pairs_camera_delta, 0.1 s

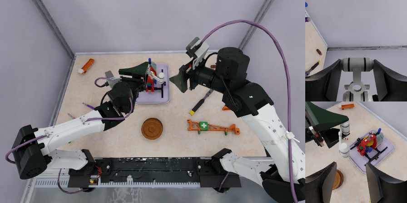R 87 -99 592, -74 -41 54, 64 -67 37, 54. L -30 -132 673, 16 -86 48, 2 -48 -88, 56. Camera 855, -2 -49 -87

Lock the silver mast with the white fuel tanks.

R: position x=+0 y=+0 z=+0 grip=-1 | L: position x=+16 y=-9 z=-7 rotation rx=+0.1 ry=+2.1 rz=-1.2 grip=-41
